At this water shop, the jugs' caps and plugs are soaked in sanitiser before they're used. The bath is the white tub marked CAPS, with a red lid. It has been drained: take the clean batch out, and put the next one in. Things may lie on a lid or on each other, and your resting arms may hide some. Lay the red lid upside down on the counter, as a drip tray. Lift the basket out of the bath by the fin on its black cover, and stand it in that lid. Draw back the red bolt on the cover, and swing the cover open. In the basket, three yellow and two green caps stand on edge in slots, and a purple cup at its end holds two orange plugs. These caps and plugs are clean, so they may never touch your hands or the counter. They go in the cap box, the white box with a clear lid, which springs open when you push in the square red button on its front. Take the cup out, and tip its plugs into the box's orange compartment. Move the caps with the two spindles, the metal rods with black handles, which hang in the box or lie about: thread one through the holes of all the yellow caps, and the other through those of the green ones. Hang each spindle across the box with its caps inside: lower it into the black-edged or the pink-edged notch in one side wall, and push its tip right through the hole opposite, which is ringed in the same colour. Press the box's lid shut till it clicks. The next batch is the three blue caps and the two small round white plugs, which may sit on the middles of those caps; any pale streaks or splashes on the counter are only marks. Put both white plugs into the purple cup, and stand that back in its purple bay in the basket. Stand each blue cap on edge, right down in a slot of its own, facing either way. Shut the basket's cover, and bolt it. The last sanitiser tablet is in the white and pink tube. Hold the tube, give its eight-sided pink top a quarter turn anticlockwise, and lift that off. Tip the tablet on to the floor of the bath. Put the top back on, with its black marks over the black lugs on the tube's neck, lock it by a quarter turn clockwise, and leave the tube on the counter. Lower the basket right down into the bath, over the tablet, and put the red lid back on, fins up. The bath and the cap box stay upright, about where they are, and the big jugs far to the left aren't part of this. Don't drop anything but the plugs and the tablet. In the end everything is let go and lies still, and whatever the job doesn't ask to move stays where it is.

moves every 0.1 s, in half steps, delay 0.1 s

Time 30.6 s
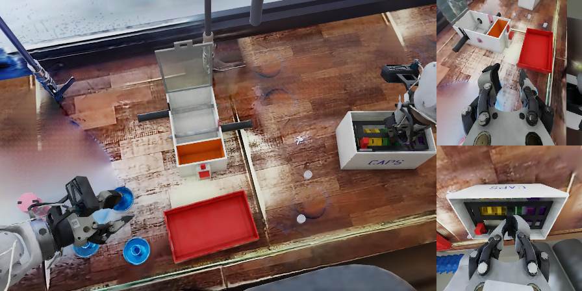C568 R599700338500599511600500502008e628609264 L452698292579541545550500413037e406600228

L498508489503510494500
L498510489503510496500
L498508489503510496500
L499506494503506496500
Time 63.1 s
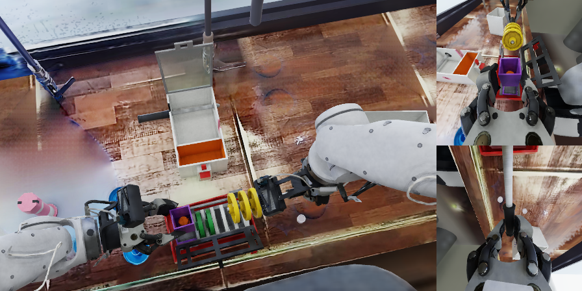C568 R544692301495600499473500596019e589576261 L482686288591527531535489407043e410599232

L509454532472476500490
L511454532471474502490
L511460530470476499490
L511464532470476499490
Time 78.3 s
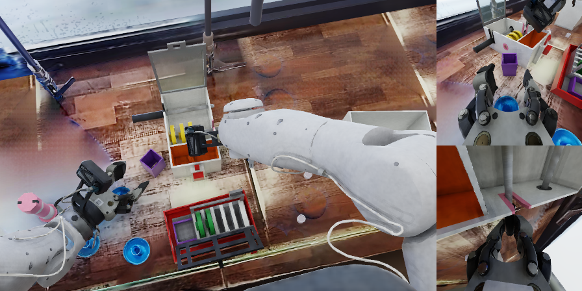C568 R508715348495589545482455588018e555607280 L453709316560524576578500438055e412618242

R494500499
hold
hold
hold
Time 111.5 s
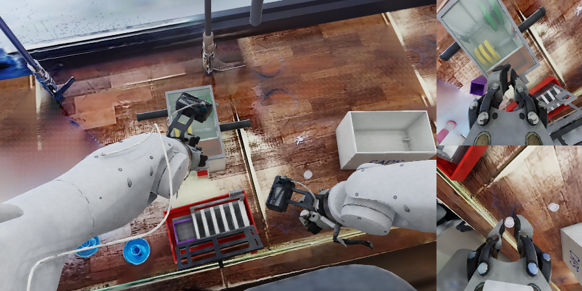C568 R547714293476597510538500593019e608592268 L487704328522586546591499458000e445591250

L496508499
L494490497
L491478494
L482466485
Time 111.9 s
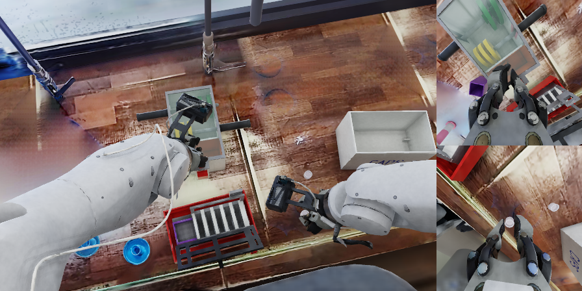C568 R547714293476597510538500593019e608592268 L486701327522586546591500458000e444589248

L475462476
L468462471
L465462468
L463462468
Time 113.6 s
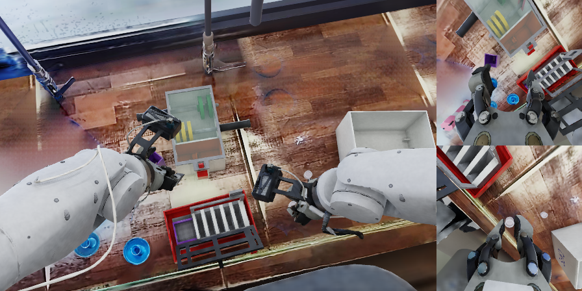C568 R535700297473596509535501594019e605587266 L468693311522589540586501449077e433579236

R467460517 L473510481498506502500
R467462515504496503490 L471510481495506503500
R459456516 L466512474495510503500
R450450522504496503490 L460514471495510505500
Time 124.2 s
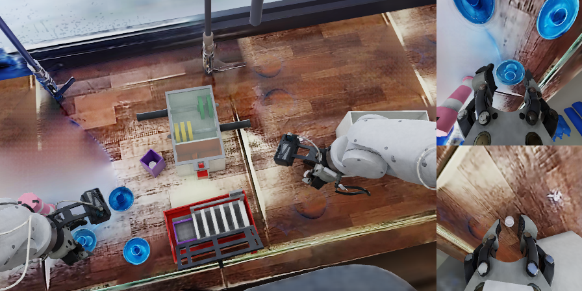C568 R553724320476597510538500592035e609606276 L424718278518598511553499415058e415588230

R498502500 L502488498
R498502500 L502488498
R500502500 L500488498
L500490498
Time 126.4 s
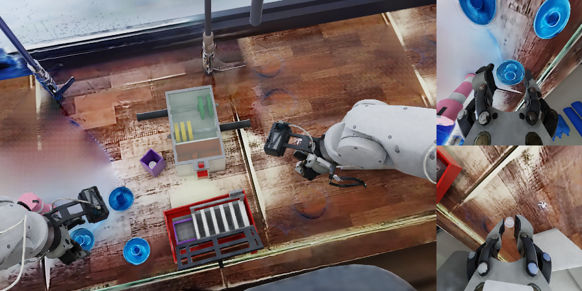C568 R541707320473596510536501593020e606598274 L424715277518598510554499416058e416586228

R441458505503494505490
R441458505503494505490
R441462505
R438466506502496502490
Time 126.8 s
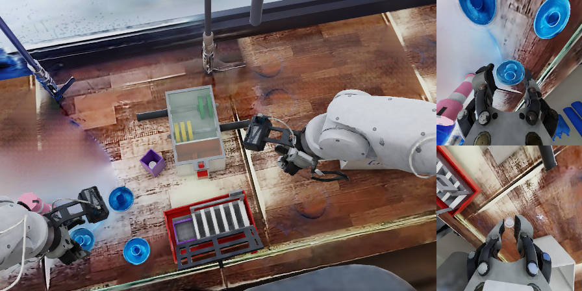C568 R530700321470595510534501594020e601596275 L424715277518598510554499416058e416586228

R434476506503494505490
R435484504501494504490
R431490501501494504490
R429494503501494504490
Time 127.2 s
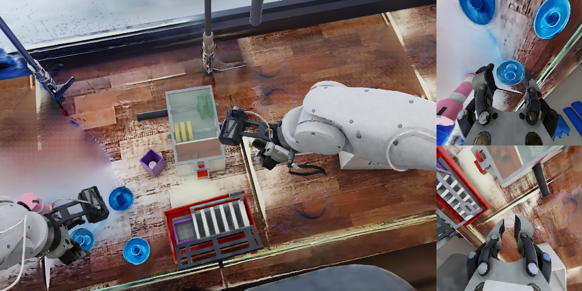C568 R517696322466594510530500595020e594596277 L424715277518598510554499416058e416586228

R429500503501494504490
R427500503503494505490
R427500503503494505490
R425500502501494506490
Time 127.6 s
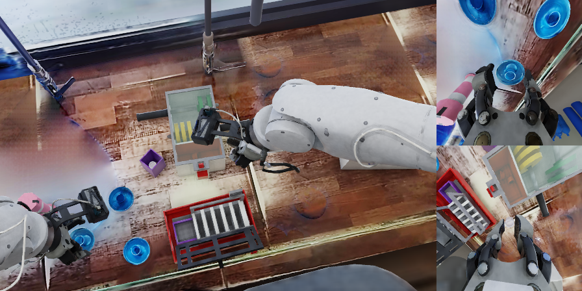C568 R503695323463592510527500596020e584598280 L424715277518598510554499416058e416586228

R425502502501494506490
R425502502501494506490
R425504502501494504490
R427504503501494504490
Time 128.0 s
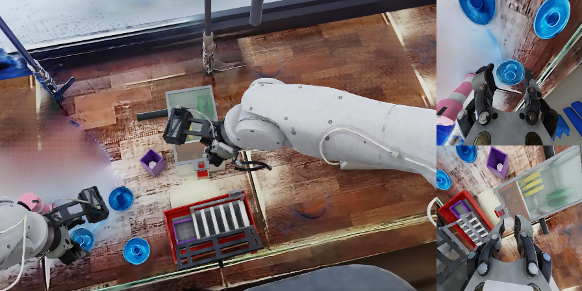C568 R487696324459590510523500597020e573603282 L424715277518598510554499416058e416586228

R427506501501494504490
R429508501501494504490
R427508501501494504490
R431508501499494504490
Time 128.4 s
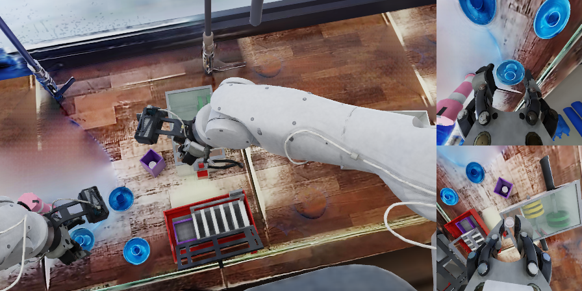C568 R472697324455589509519500598020e564607282 L424715277518598510554499416058e416586228

R456506499
R464510500500498502490
R464510500502498502490
R462512498
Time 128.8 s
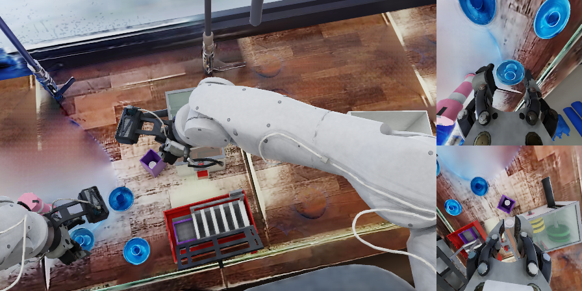C568 R465698325453588509518500598020e558611282 L424715277518598510554499416058e416586228

R476508498
R486512498500498502490
R490514498
R488516498
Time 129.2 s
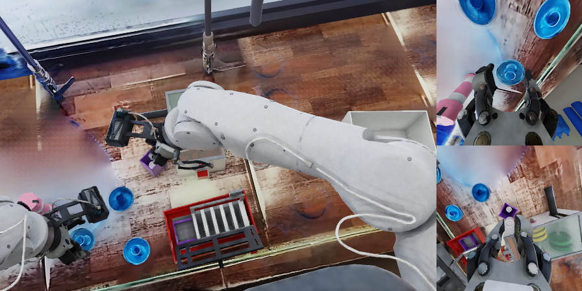C568 R461700324452588508517500599020e554615282 L424715277518598510554499416058e416586228

R490514500
R492512501
R494510501
R494510501
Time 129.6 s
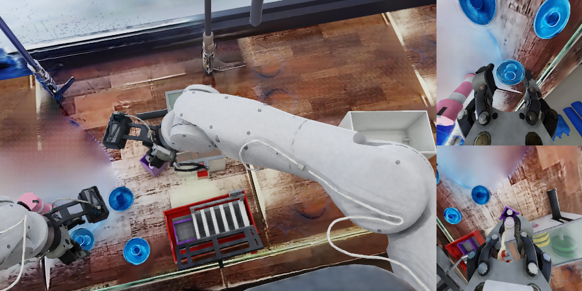C568 R459703324452587508517500599020e552617282 L424715277518598510554499416058e416586228

R494510501
R496508501
R498504500
hold
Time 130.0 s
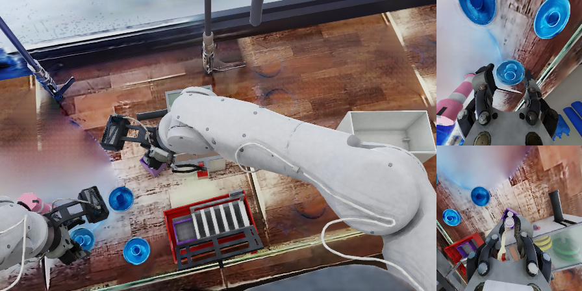C568 R458704324452587508517500599020e551618281 L424715277518598510554499416058e416586228

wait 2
R502506500
R502512498
R502512498500498500517 L519476505505500493490
R502506498500498500517 L539454510510502485490
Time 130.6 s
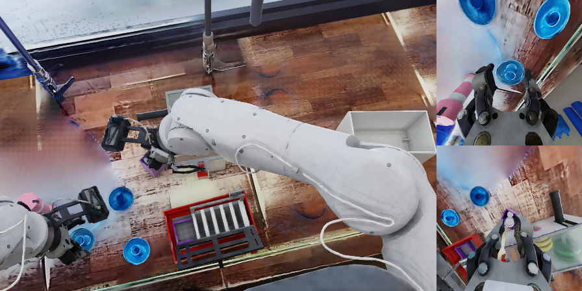C568 R458705324452587508516500599021e551619281 L426714278520597511554499416058e415585227

R500502500500500500514 L548442516513502484490
L529462511507502491490
L531462511508502489490
L543452513509504483490
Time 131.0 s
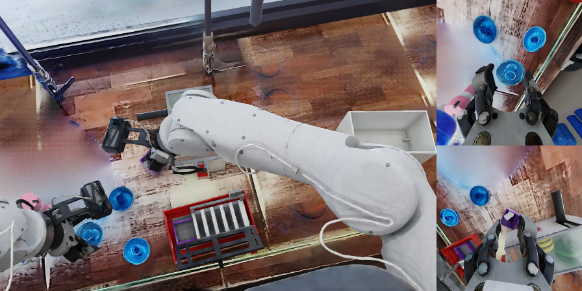C568 R458705324452587508516500599035e551619281 L433705279529594517553499415058e414581221

L550444516511504482490
R510476504 L557442521513504480490
R517452505 L568440521516504476490
R533442497492512499500 L571450523516504474490
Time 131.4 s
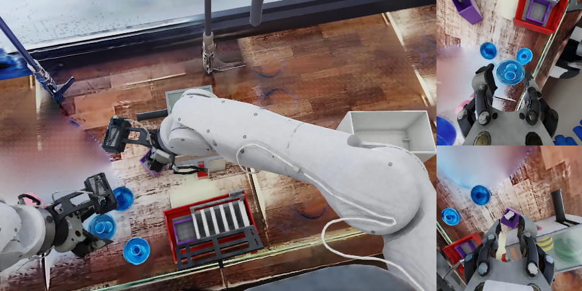C568 R460702324452587508516500599035e553616282 L444694283543587524550499413058e413580216

R545450483484520497500 L570460521516506474490
R533470485488514496500 L543478513508504485490
R535472483486516496500 L543492511508502485490
R545470473480526497500e550478506 L558494517511504480490
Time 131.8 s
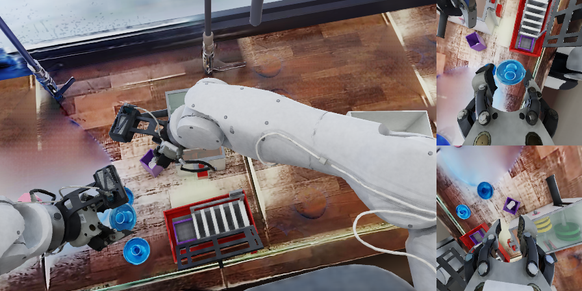C568 R467695320455589505529509595035e561609282 L455688287555578530548500412058e409582214

R555464470478530497500e562474506 L570496515512506474490
R554462468476528496500 L568498517514504474490
R554462468476528496500 L566500517512504476490
R553462470476530496500 L569500515512506476490
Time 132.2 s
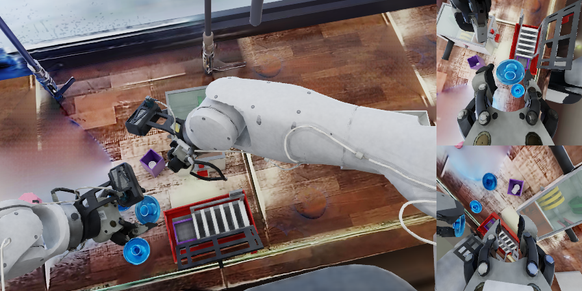C568 R479688314459591499552525582035e572604282 L471687290570562535545500411058e406590218

R556464468476530496500 L568498519512506474490
R556464468478528497500 L566498519512504474490
R556462468478528497500 L566498519512504476490
R554462468476530496500 L568496517512506476490
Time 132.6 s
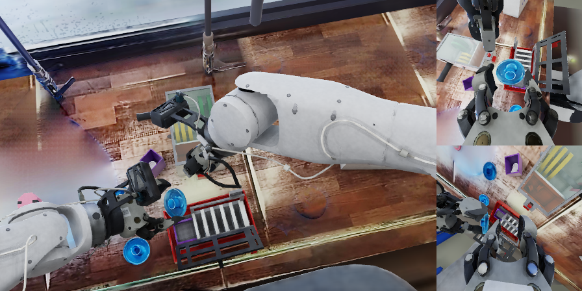C568 R488683308461592493567534566035e581600281 L482686294580546537542500409058e405597225

R554462468476530496500 L568494517512506476490
R554462468478528497500 L568496517510504475490
R531474481488516498500 L541500509506502485490
R527478484488514498500 L531494507504502488490
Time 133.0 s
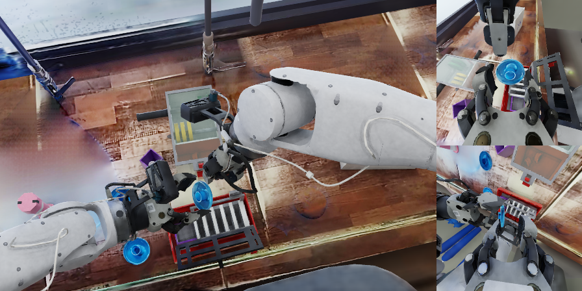C568 R498677303461591488579540547035e591598279 L494685296587531538540499408058e407604232

R530478478484518497500 L532486513506502489490
R533476481486518500500 L536484514506504489490
R520484487492510501500 L521492507503502494490
R507492495 L513488506
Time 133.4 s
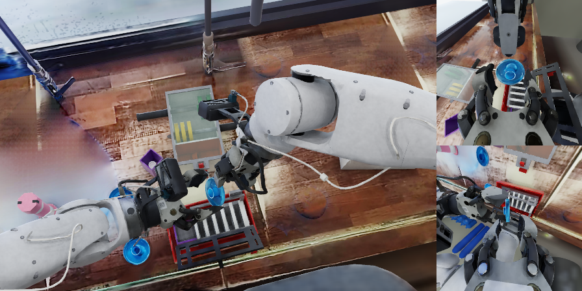C568 R503674299461591484584542535035e595597277 L499682298590524537538500408058e408607235

L511482506
L512478504
L510482502
L510486502
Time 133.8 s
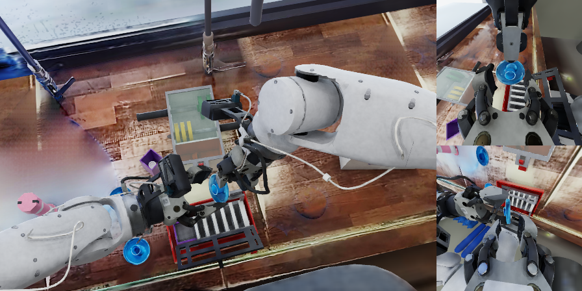C568 R503674299461591484584542534035e596597277 L501679299590524538539500408058e409605235

L508486501
L508488501
L508488503
L508488503
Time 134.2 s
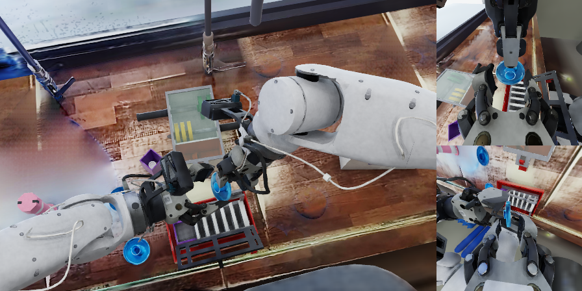C568 R503673299461590484584543535035e596597277 L502677300590524538539500408058e409604235

L506492501
L504496499
hold
hold
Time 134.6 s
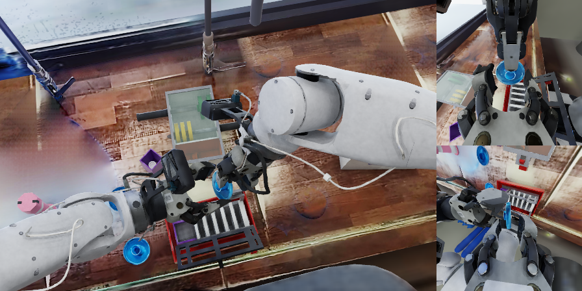C568 R503673299461590483584543535035e596597277 L502676300590524538539500408058e409604234

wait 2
R498498500500498498500
R494496499500496498500
R494498501502496498464
R496500501502498500464
R498500502500500500477
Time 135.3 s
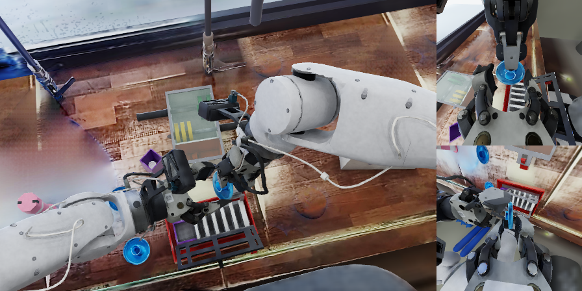C568 R502673299462591483584541536009e595596277 L503676300590524537539500408058e409604234

R496498501500500502492
R496498501500500502492
R496498501500500502492
L500500500500500500521
L500500500500500500521
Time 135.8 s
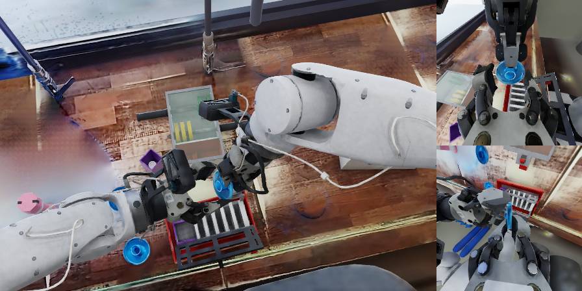C568 R502673299462591483583542536009e595596277 L503676300590524537539500408066e409604235

L500500500500500498519
L500502500500500500505
hold
hold
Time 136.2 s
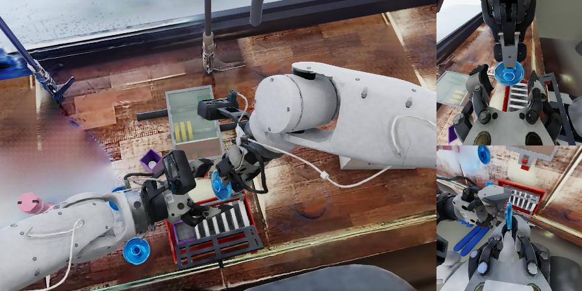C568 R502673299461591482583542536009e595596277 L503676299590524537538500408078e409604234

hold
L488496498
L477494492
R514520490506506485492 L456496483498498502500
R523538481511510469492 L443498477497496506500
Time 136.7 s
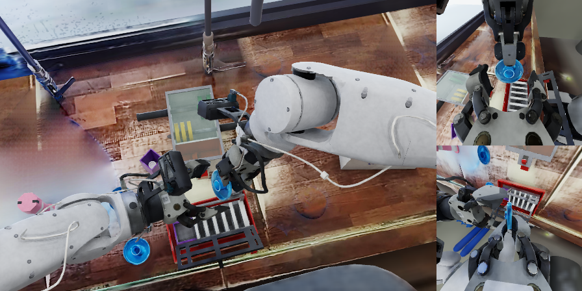C568 R503674300465592486586538534009e593595277 L499675298590524537538500408078e407602231

R525544468512508463492 L441510478492494513500
R525544470514510464492 L445520477487492518500
R525546472512510465492 L449530478482488523500
R522548473509508469492e432464483 L451536476479486527500
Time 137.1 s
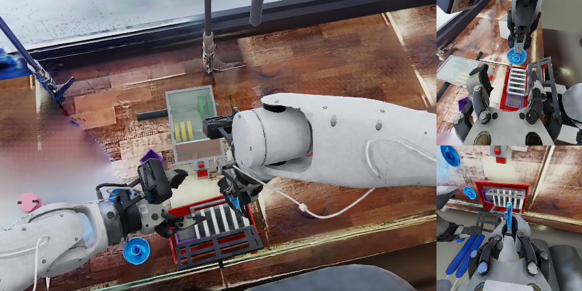C568 R508683295488599496595512528009e586592276 L488680293583539539544497410078e404597223

R515556480508504477492e434472483 L453538474479486529500
R516560490509502483492 L453538476479488529500
R509538491501500492492 L453538474479488529500
R506516491e472482485 L453538476479488529500
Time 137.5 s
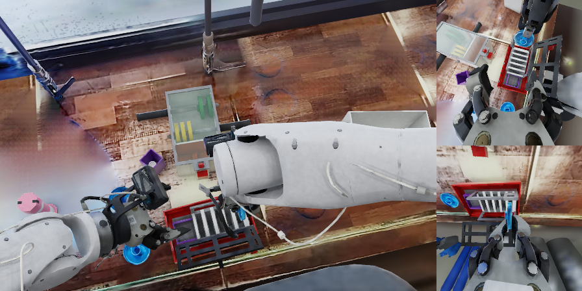C568 R511693292499600500597501526009e576588274 L477689288567564538554493416078e406590219

R501502496e470468475 L453540474479488529500
R503498505 L453540476479488531500
R502498502 L454540472479488531500
Re481480481 L453540474479488531500
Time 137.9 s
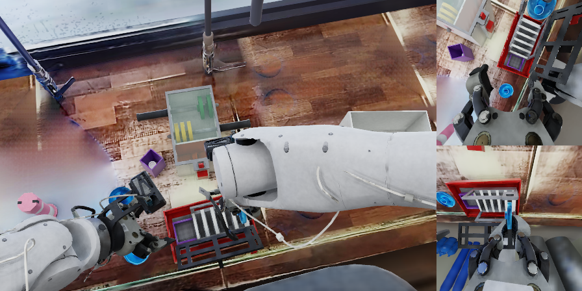C568 R511694292500600500596500526009e572586271 L469696283550580533561494421078e411584220

Re475476476 L454542472479486529500
R504498503 L453542474479488529500
L456542473479488529500
L455542477479488529500
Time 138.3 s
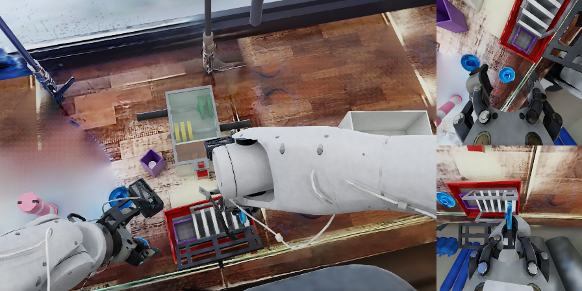C568 R511694292500600500596500526009e569583268 L458706277526594522571497429078e418581225

Re484486483 L467544481484492522500
Re481484481 L478542488490494515500
R504498501 L485536490492496511500
L492530497495498505500
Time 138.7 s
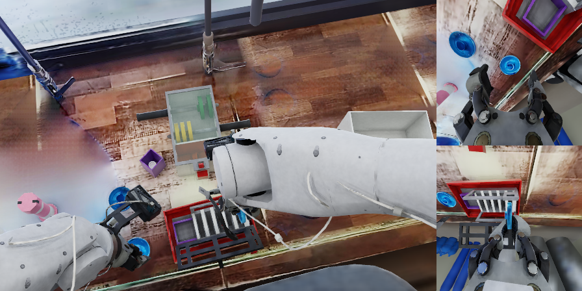C568 R511693292500600500596500526009e568582267 L454713275516597516573500432078e422582230

L498526498
L498522500
Re489492490 L500518500
Re488492488 L498514502
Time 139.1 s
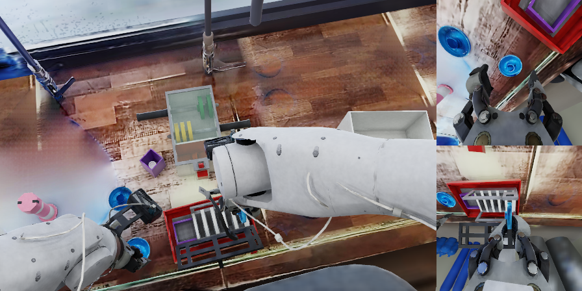C568 R511693292499600499596501526009e567581266 L453717274515598515574499432078e423585234

L500512502500500502500
L500512502
L500514500
L498512500
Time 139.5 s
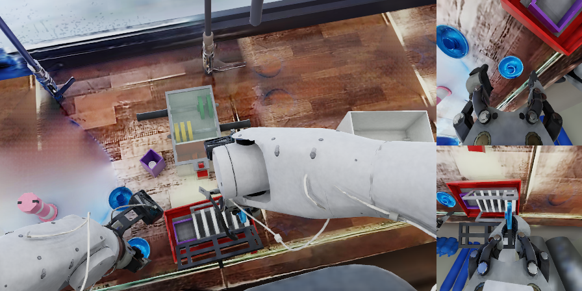C568 R511693292500600500596500526009e566580265 L453720274515598515574499432078e423586235

L498506502
hold
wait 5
R500516500 L500516498
R500532500 L503532496
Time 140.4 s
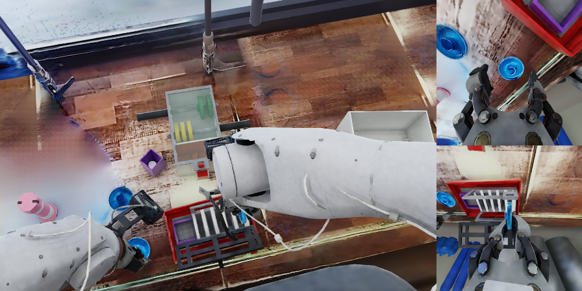C568 R511695292500600500596500526009e565581266 L453722275514598516574500432078e423588237

R500542500 L503528494
R500542500 L503516496
R500542500 L502506502500500500460
R500542502 L502502500500500500460
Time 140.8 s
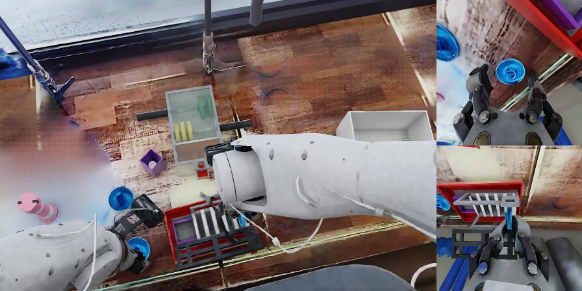C568 R511703291500600499596500527008e564585269 L453725274514598515574500432062e423590239

R500530502 L502498500500500500460
R500518502 L502498500500500500460
R497508504502502500514 L504498501500500500460
R497504504502502500513 L504498501500500500460
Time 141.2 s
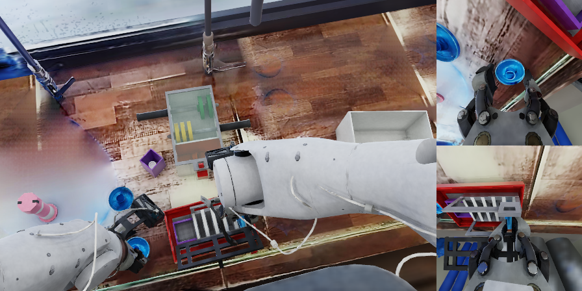C568 R511706291500600499597500526014e563587270 L453725274514598515574500432058e423590239

R499500504502500500510
hold
hold
hold
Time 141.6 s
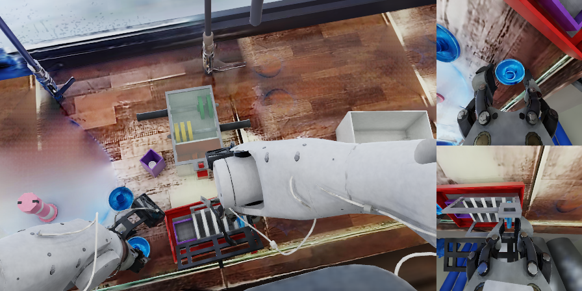C568 R511706291500600499597500526020e563587270 L453725274514598515574500432058e423590239

hold
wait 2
R500484502
R500466500
R498472500
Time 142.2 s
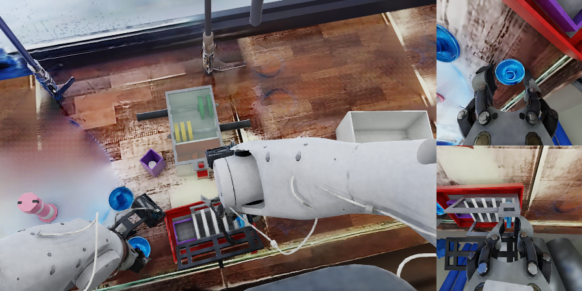C568 R511703292500600500597500526020e563585269 L453725274514598515574500432058e423590239

R498476500
R500476498
R500474500
R500478498
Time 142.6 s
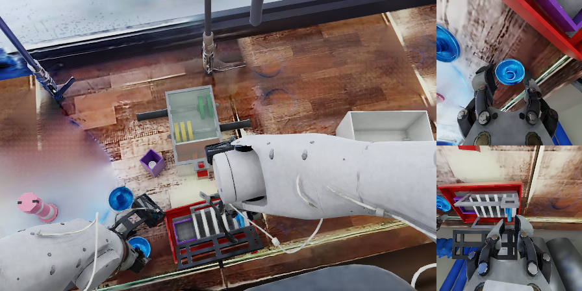C568 R511698292500600500597500526020e565583267 L453725274514598515574500432058e423590239

R500482498
R500484498
R500486498
R501488496
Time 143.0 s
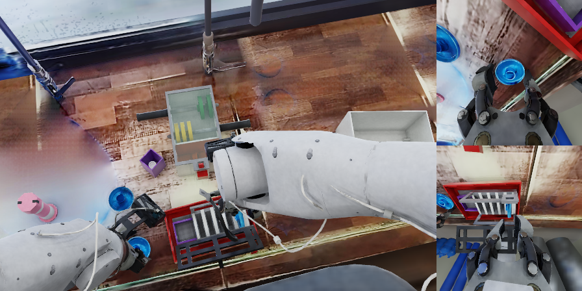C568 R511696292500600500597500526020e565581266 L453725274514598515574500432058e423590239

R501488496
R500490498e494492489
R500494498e493494491
hold
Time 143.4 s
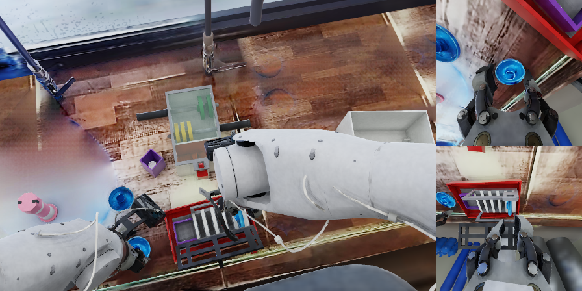C568 R511694292499600501596500526020e565580265 L453725274514598515574500432058e423590239

hold
hold
hold
R491480507494498511514 L500474500
R484460514490494523514 L500448500
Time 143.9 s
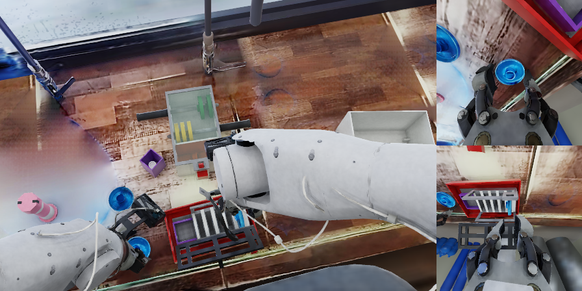C568 R510693291497600498596503528025e567580265 L454723274514598515574500432058e423588237

R484452524492494525509 L509432507507502493490
R487458520494494523500 L516430513512504490490
R487464518495496519500 L518434513512504488490
R489466517495496519500 L525434518514506486490
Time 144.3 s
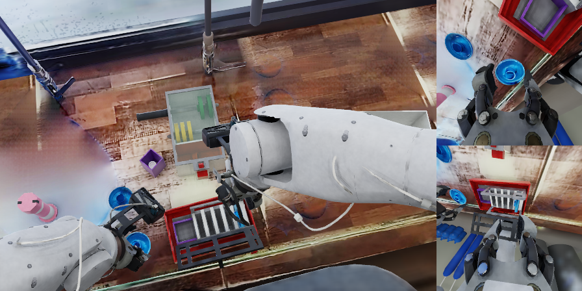C568 R507685294482598492593520532033e575579266 L457710275520596520572499430058e421581229

R487466518495496519500 L529434519515508484490
R489464517493496519500 L531434519517510482490
R492478513496498512500 L518458515512506488490
R490472515495496517500 L526458516515506484490
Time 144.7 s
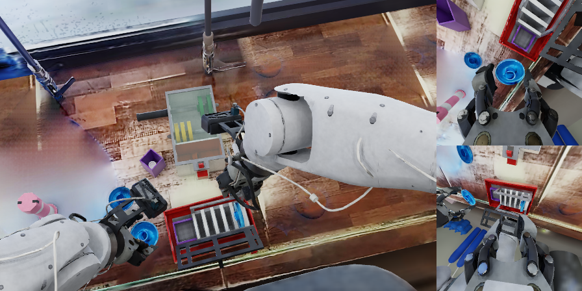C568 R505678297471595488589532533033e581580267 L462698279531591528568499426058e418578220

R483458516492492525500 L543446523520510477490
R489468517493496517500 L552450529523514471490
R496490510497500506500 L552464529523514469490
R498500500 L550484528521512469490
